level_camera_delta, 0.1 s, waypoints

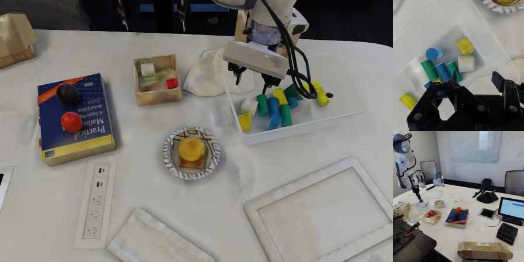R 139 634 460, -3 99 -11, -90 2 43, 68. Camera 749, -1 89 46, 100 1 0

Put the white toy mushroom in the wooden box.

R508526493499501496501
